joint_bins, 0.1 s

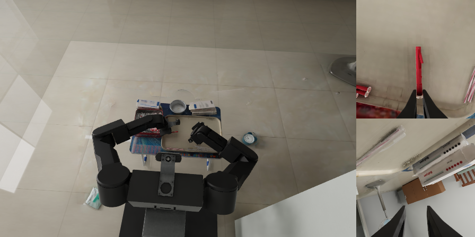R joints -45 29 61 -103 15 77 78, 479 -179 112, 79 -30 -54, 54 76 37, 24. L joints 56 -27 -77 85 58 -20 -64, 441 41 57, 8 -33 -94, -97 -24 0, 7. Camera -180 -43 1248, 52 2 -85, 7 -100 1

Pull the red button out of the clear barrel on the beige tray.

129 129 119 131 118 127 124 66 128 128 128 128 128 128 128 4
